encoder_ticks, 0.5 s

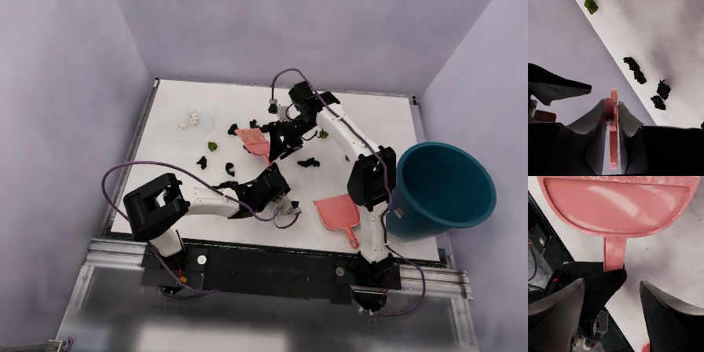R joints 31 125 117 -68 -39 -3, 327 8 151, -15 64 -75, 57 -56 -60, 54. L joints -61 93 43 15 -28 92, 303 13 115, 77 -38 -51, -27 53 -80, 9. Camera -161 19 947, 46 3 -89, 8 -100 1
2399,3474,3378,1279,1604,2011,54,1360,3102,2534,2215,1726,3097,9

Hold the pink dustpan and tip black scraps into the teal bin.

2386,3186,3034,1438,1770,2004,54,1438,3001,2542,2139,1835,2969,2
